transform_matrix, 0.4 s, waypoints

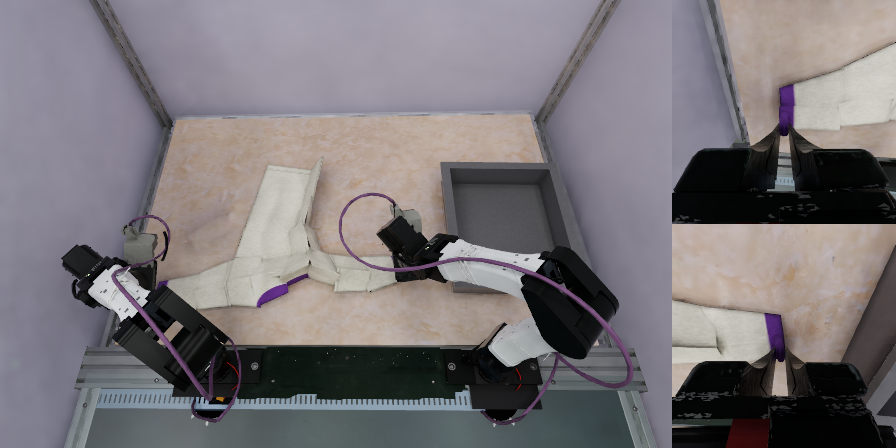R 223 -130 23, 49 5 -87, 15 -99 2, 13. L 149 468 52, 45 6 -89, -1 -100 -8, 12. Camera -173 7 947, 50 3 -87, 1 -100 -3
right matrix: 0.860 0.149 0.488 0.223 0.142 -0.989 0.052 -0.130 0.490 0.025 -0.871 0.023; gripper: 0.013
left matrix: 0.894 -0.009 0.448 0.149 -0.042 -0.997 0.064 0.468 0.446 -0.077 -0.892 0.052; gripper: 0.012

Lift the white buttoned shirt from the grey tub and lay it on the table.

right matrix: 0.847 0.149 0.511 0.228 0.134 -0.989 0.067 -0.126 0.515 0.012 -0.857 0.027; gripper: 0.000
left matrix: 0.894 -0.009 0.449 0.149 -0.041 -0.997 0.063 0.468 0.447 -0.075 -0.891 0.052; gripper: 0.000
